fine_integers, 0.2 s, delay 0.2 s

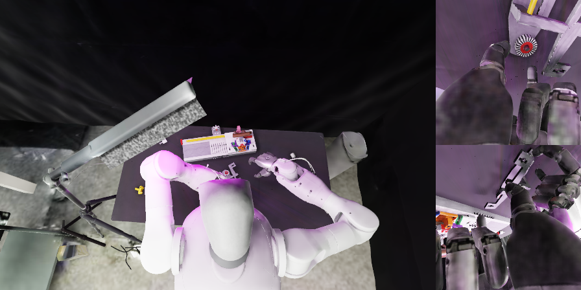R 389 -151 123, -4 26 -96, -94 -33 -6, 57, tips -51 -63 200, -49 -133 201, -26 -79 97, -5 -80 91, 14 -85 82. L 289 -66 37, 26 -3 -96, 2 -100 4, 46, tips -47 75 195, -46 132 195, -22 83 95, -3 85 90, 15 90 78. Camera 7 29 1301, 40 1 -91, 1 -100 -1
38888,-15056,12313,-24040,16828,2673,5717,-5091,-6287,20007,-4914,-13268,20119,-2553,-7871,9700,-454,-8045,9078,1398,-8472,8178,28883,-6636,3676,30808,370,4149,4613,-4664,7473,19477,-4598,13183,19530,-2217,8322,9544,-311,8499,8967,1541,8988,7810

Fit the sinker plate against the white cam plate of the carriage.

38911,-15053,12331,-24038,16830,2676,5877,-5097,-6313,20008,-4911,-13261,20119,-2552,-7868,9703,-451,-8039,9084,1398,-8472,8178,26750,-6378,6269,30202,2616,2541,4836,-4646,7515,19470,-4584,13145,19525,-2222,8330,9533,-311,8499,8966,1540,8989,7810
